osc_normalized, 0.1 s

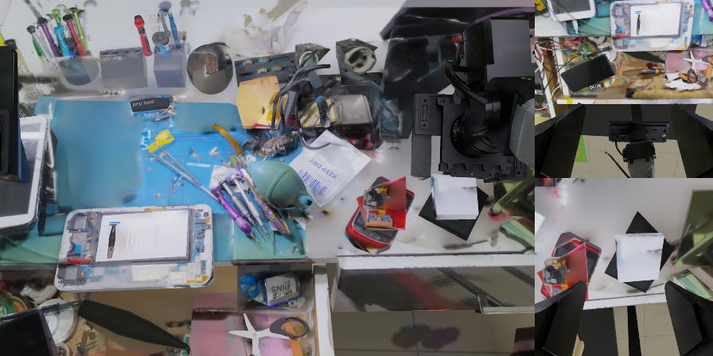R 403 -229 102, 48 -5 -87, -8 -100 1, 81. L 268 273 323, 47 1 -88, 0 -100 -1, 87. Camera -5 -1 721, 54 3 -84, 0 -100 -3

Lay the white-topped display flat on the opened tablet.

[0.014, -0.032, -0.001, 0.002, -0.003, -0.017, -1.00, 0.000, 0.000, 0.000, 0.000, 0.000, 0.000, -1.00]
